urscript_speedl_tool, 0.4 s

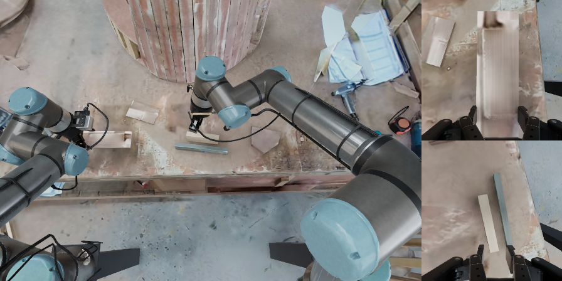R -34 855 389, -16 98 -9, -33 -14 -93, 37. L -424 881 344, 10 99 5, -2 5 -100, 63. Camera 985, 2 93 36, 100 -2 0

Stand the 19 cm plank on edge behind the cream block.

speedl(in_tool([-0.154, 0.060, -0.089, -0.85, -0.31, 1.08]), a=5) # right
rq_move(149) # right
speedl(in_tool([0.258, -0.173, -0.004, 0.65, 0.45, 1.21]), a=5) # left
rq_move(188) # left
